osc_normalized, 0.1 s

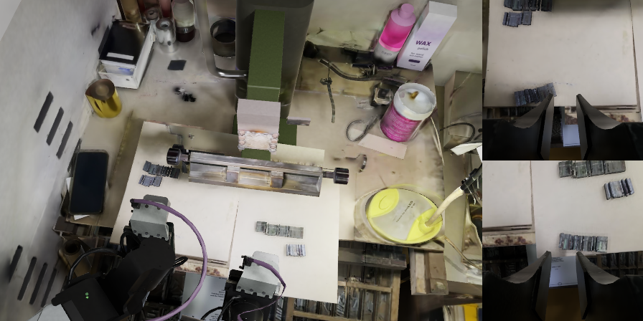R 147 -60 68, 81 -7 -58, -12 -99 -4, 28. L 221 111 83, 83 -9 -56, -7 -100 4, 25. Camera 9 -44 901, 43 2 -90, 9 -100 2

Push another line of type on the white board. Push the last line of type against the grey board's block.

[-0.006, 0.010, -0.028, -0.003, -0.003, -0.005, 0.33, -0.006, 0.025, -0.030, 0.002, 0.003, 0.035, 0.40]
